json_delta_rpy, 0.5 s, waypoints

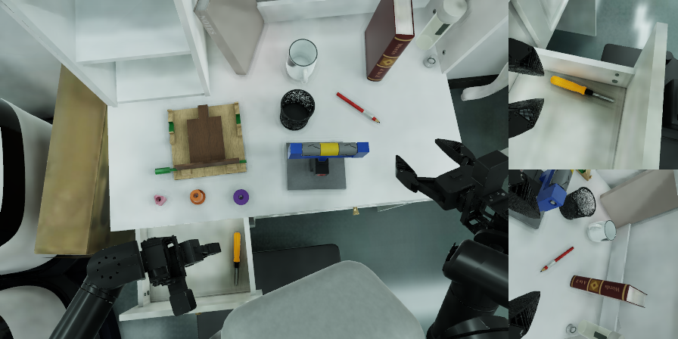R 377 -334 220, 79 22 -58, 27 -96 1, 92. L 195 160 -43, 0 -39 -92, -21 90 -38, 29. Camera 201 41 1003, 20 -2 -98, -10 -99 0

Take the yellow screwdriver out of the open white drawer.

{"left": {"position": {"x": -13.1, "y": -41.1, "z": -79.0}, "rotation": {"roll": 6.2, "pitch": -3.2, "yaw": -17.8}, "grip": 0.31}}
